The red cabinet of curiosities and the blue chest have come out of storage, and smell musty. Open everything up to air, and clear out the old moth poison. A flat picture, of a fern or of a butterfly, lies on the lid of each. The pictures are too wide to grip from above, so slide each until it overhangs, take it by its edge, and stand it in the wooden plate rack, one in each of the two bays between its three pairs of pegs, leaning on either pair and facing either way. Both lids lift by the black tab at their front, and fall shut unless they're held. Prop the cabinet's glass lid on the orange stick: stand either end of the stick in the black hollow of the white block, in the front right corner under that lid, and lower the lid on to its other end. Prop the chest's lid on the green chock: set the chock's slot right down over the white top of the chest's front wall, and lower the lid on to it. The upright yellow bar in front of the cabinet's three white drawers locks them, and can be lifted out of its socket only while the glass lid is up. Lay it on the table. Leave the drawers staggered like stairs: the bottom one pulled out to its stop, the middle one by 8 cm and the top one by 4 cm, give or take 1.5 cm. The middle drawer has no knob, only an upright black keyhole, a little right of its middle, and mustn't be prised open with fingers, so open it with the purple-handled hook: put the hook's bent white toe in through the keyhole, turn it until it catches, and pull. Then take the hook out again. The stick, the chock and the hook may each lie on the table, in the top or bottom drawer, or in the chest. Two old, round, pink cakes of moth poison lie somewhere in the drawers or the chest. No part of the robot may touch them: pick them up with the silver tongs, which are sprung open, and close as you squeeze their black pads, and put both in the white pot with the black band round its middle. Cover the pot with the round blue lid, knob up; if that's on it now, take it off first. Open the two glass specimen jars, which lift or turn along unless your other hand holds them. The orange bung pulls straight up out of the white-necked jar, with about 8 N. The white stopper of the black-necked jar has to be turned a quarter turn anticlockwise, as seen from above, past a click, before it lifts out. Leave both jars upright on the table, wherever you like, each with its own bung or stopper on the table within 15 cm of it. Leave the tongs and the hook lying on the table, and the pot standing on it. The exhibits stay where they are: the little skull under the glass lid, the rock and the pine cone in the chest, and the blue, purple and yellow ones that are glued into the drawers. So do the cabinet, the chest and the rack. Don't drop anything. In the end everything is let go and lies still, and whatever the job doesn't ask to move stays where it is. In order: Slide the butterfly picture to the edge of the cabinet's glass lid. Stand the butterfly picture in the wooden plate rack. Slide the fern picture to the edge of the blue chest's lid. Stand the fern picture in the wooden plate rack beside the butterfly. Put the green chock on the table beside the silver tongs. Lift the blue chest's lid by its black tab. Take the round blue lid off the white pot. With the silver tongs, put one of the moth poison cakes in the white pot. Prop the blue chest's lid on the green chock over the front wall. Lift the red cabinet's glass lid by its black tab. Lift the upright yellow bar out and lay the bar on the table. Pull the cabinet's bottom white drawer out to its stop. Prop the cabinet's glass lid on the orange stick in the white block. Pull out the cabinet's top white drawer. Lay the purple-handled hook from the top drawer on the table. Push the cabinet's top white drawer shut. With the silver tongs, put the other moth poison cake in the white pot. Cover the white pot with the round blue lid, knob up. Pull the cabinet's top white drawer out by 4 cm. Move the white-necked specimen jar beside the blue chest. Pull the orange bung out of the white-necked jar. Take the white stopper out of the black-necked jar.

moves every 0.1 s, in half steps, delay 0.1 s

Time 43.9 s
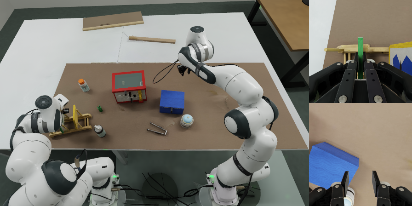C559 R555725438499600503594500535043e602660324 L348749375469590530594526521010e415652254

L501500499499500499520
L501500499499500499511
hold
hold
